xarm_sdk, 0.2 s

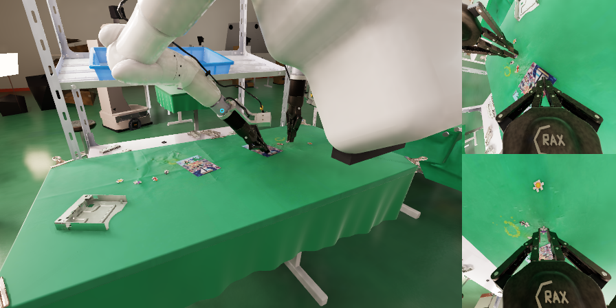R 373 -288 35, -2 3 -100, -96 29 2, 17. L 351 -148 15, -2 -71 -71, -69 52 -50, 0. Camera -345 385 381, 81 -43 -40, -47 -88 0
right.set_servo_cartesian([373.4, -288.5, 35.3, 178.7, 1.2, -106.8])
right.set_gripper_position(147)
left.set_servo_cartesian([350.7, -148.3, 15.4, -144.5, -29.8, -146.7])
left.set_gripper_position(0)

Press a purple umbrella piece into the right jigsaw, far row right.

right.set_servo_cartesian([387.3, -269.7, 34.1, 179.3, 1.6, -115.1])
right.set_gripper_position(28)
left.set_servo_cartesian([350.3, -147.2, 13.7, -144.8, -29.8, -146.6])
